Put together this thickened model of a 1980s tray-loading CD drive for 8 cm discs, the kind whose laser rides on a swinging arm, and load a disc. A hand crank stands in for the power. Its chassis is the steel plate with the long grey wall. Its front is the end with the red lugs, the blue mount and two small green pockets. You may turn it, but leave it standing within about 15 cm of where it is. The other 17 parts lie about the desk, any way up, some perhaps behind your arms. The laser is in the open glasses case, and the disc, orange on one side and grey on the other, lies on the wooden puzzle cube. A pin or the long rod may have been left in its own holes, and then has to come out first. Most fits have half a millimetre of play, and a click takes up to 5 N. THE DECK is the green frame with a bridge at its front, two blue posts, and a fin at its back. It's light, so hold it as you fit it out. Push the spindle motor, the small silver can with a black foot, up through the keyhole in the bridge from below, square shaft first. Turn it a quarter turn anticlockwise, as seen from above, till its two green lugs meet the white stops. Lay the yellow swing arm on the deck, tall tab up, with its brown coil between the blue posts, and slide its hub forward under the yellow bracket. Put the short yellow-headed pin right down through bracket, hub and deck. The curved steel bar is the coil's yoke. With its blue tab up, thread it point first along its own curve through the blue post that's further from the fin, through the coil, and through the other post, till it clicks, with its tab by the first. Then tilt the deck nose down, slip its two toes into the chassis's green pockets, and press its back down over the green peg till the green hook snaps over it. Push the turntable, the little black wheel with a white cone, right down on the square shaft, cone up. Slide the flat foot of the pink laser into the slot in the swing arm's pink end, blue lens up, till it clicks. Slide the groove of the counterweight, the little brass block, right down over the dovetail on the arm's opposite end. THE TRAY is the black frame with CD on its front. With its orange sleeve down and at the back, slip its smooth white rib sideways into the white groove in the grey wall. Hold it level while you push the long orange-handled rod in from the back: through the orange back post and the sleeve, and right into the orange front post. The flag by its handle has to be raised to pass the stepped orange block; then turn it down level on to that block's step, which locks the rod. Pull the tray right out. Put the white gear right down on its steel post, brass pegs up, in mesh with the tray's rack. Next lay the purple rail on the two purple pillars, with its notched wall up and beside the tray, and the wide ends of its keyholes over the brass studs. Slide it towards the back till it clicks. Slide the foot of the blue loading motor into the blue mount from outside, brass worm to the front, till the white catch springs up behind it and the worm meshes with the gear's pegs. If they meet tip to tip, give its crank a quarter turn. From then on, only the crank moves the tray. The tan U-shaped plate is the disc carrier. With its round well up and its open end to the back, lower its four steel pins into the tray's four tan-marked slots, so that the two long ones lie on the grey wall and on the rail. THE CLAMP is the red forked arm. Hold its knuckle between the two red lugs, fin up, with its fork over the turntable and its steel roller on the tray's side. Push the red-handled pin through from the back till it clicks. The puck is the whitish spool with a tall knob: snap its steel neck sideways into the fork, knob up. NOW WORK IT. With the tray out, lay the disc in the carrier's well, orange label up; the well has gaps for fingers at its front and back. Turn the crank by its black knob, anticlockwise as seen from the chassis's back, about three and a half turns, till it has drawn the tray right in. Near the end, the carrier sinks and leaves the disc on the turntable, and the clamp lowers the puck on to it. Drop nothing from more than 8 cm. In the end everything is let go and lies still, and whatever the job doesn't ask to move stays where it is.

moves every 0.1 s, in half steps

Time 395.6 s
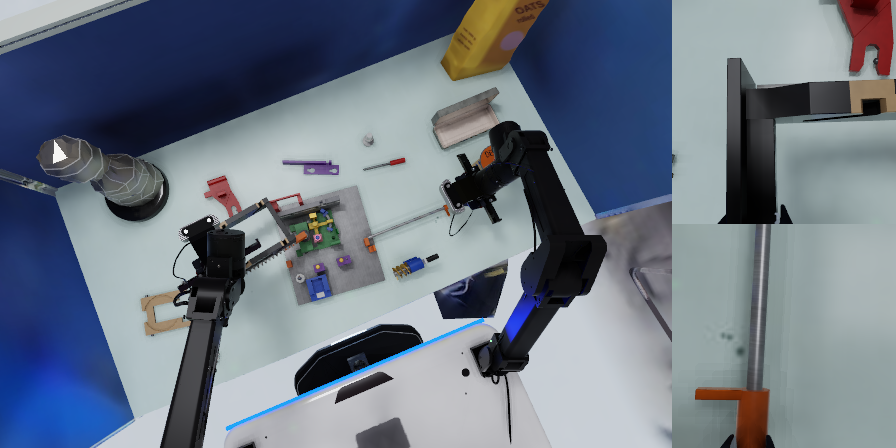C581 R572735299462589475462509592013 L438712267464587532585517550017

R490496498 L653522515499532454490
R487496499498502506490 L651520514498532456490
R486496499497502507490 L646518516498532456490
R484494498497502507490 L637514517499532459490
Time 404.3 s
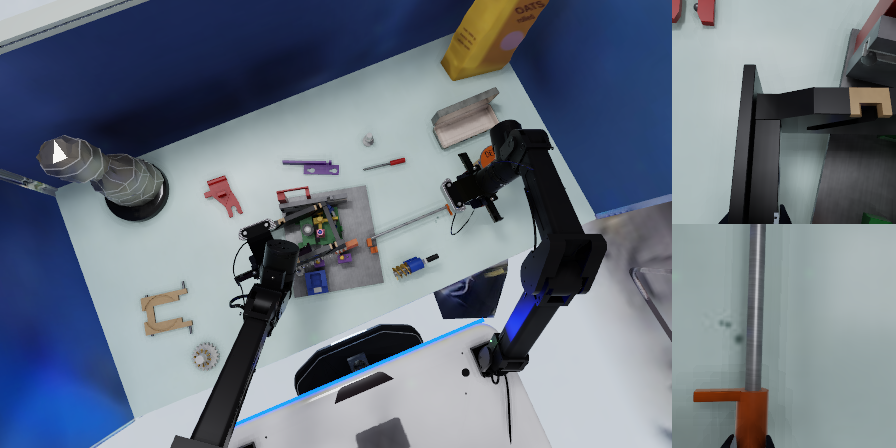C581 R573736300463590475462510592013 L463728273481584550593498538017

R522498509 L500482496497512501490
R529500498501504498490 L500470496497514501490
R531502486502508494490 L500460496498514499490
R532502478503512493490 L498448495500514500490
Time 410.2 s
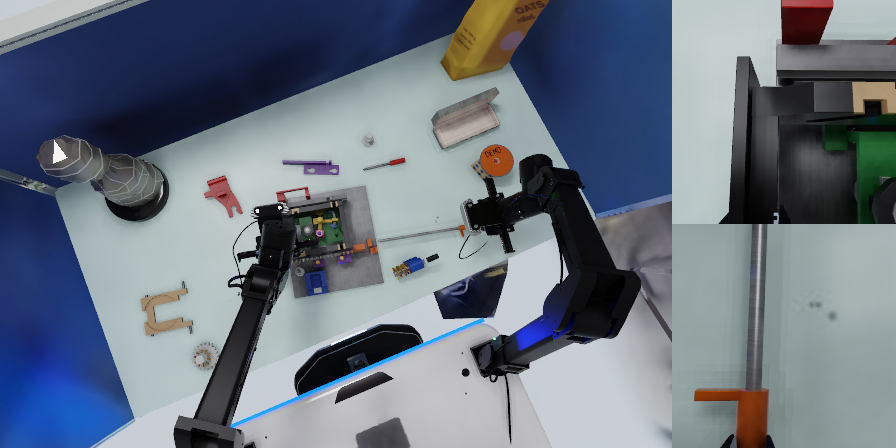C581 R580735286454588484484510598013 L468728280494588546599498516017

L499498504
L499498504
L499498504
L499498504
L499498504
L497498503
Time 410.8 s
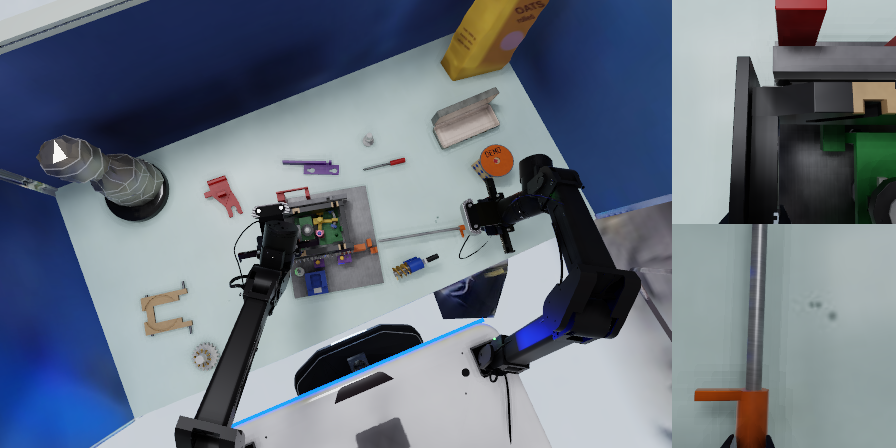C581 R580735286454588484484510598013 L469728280493588547599499516017

L497498503
L497498501
L497498501
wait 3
L499502504506498500490
L499506504511498500490
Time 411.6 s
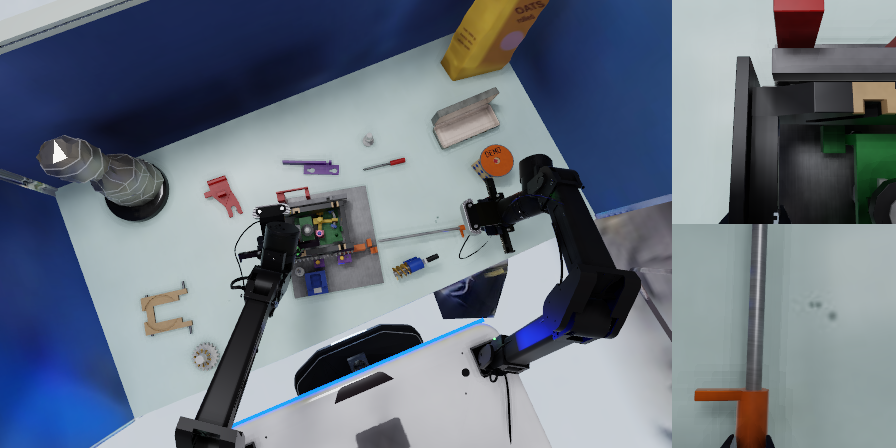C581 R580735286454588484484510598013 L469728280492587549599500516017

L500506506514500501490
L499508508516500502490
L498504510513498501490
L496500511507498498490
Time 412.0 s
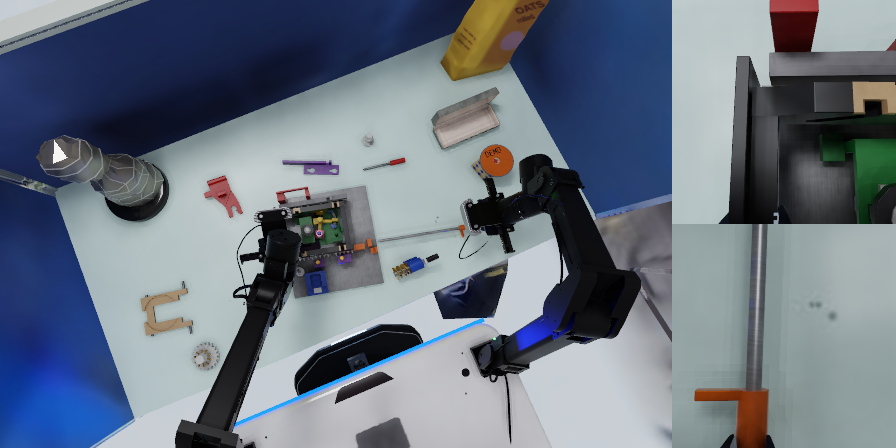C581 R580735286455588484484510598013 L469729281491582556599501515017

L495500507
hold
hold
hold
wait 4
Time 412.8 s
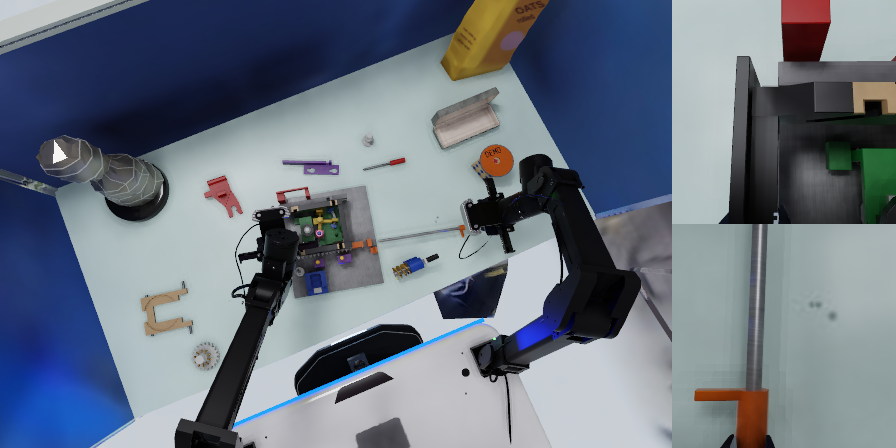C581 R580735286455588484484510598013 L468729282491582557599500516017

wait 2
L501500498
L500502496
L500502496
L500502496
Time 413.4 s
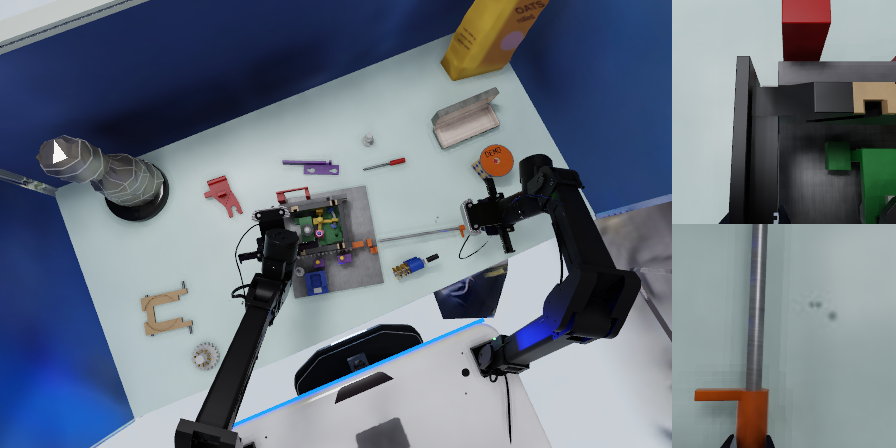C581 R580735286455588484484510598013 L468729282491582557599500516017

L500500496
L500502496
L500502496
L500500496
L500500496
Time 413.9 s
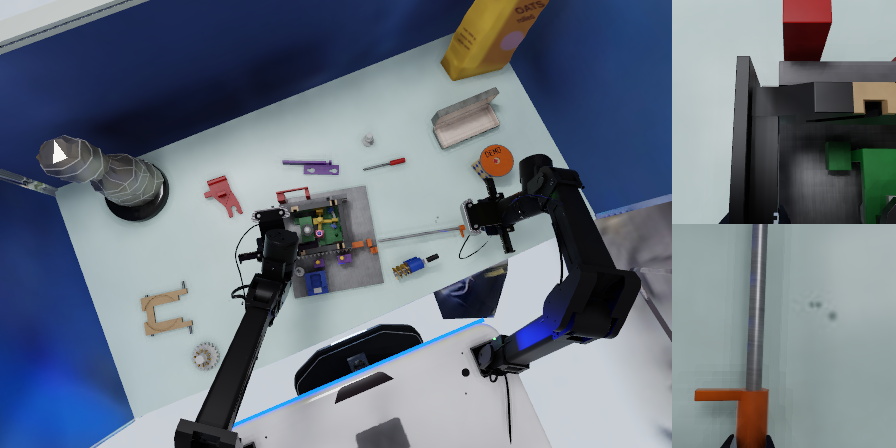C581 R580735286455588484484510598013 L468729282491582557599500516017

L500502496
L501502496
L501500496
hold
L503502497
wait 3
R496504500 L501500498496500499490
R493508502497498501490 L499502497
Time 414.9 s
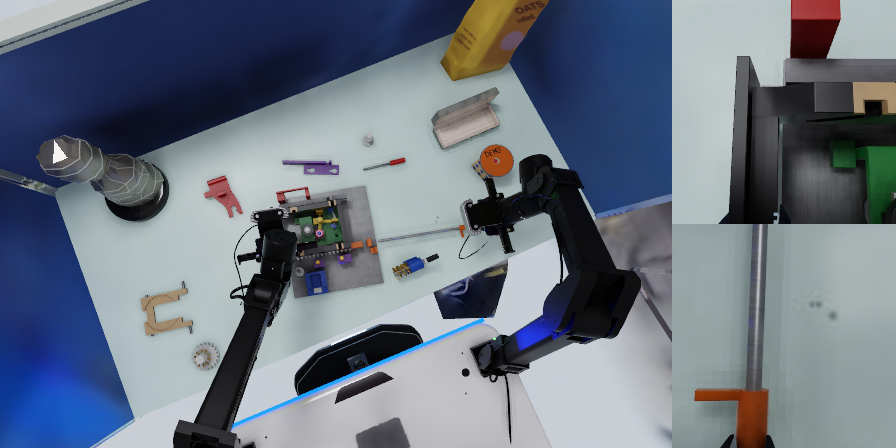C581 R580735286455588484484510598013 L467729281491582556599500517017

R492510503
R489512502495500502490
R487512501495500502490
R489510502
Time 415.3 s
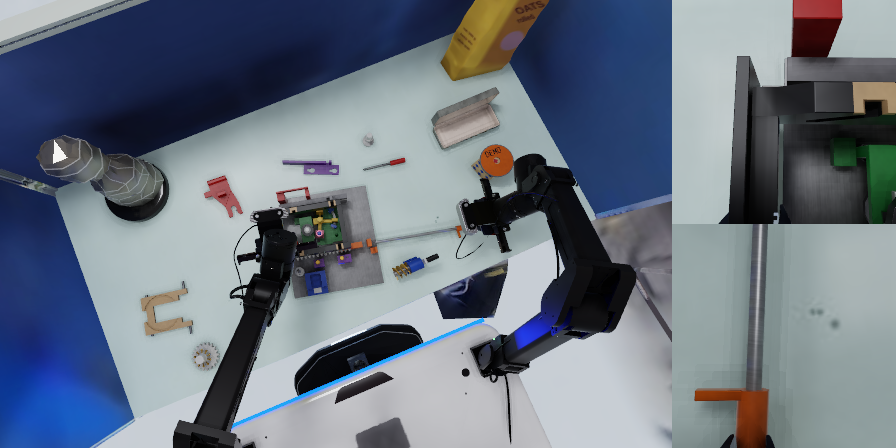C581 R579737286455587481483512598013 L467729281491582556599500517017

R492506503
R495502502
R495502502
R495502502
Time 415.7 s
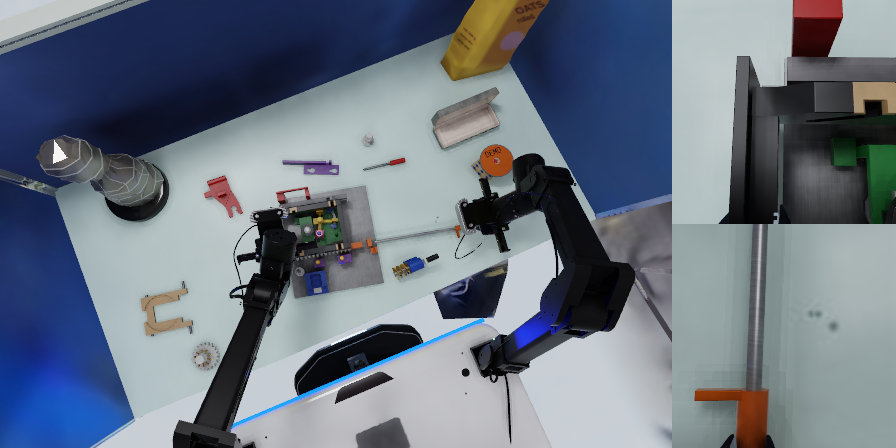C581 R579738286455587481483513598013 L467729281491583556599500517017

R495502502
R496500500
hold
hold
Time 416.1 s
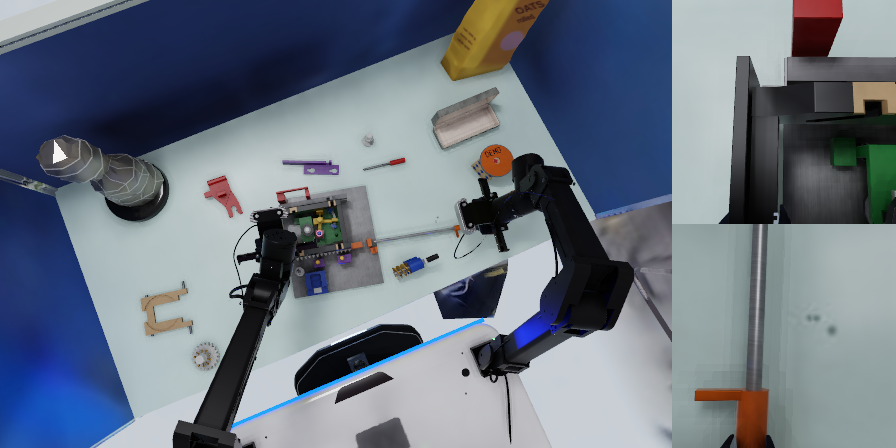C581 R578738286454587481483513598013 L467729281491583556599499517017

hold
R497500501
R496500500
hold
hold
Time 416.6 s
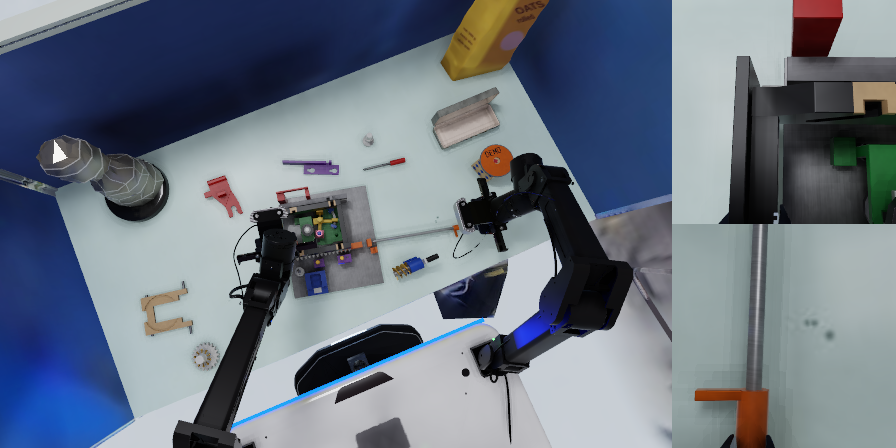C581 R577738286454587481483513598013 L467729281491583556599499517017

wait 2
R494500498
R488500498
R484498498
R484496498
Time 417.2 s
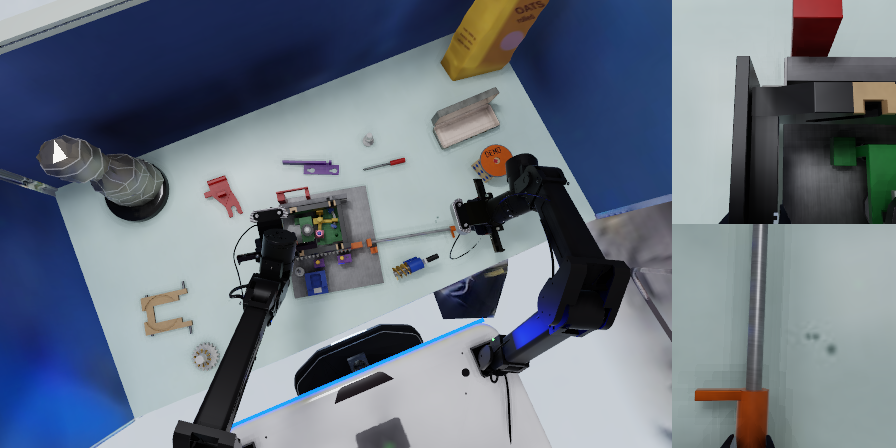C581 R576738286454586480483513598013 L467729281491583556599499517017

R486496499
R486498499
R490498498
R496498500
